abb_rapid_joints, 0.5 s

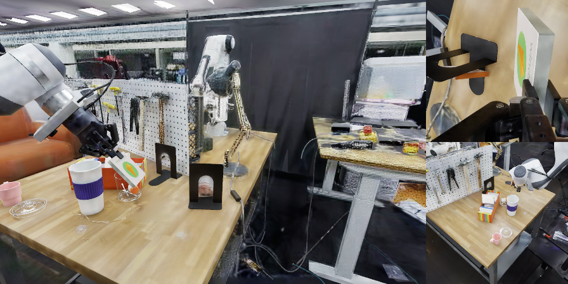R joints 13 2 4 -142 -63 137 35, 501 44 203, 35 -53 -77, -41 65 -64, 12. Camera 120 -478 438, 84 45 -30, 47 -88 3
MoveAbsJ [13.4,2.2,3.9,-142.2,-63.5,137.2,34.6], vmax, fine, tool0;
g_MoveTo 11.9;

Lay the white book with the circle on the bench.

MoveAbsJ [6.4,0.1,-2.3,-155.9,-85.7,145.0,54.2], vmax, fine, tool0;
g_MoveTo 0.3;
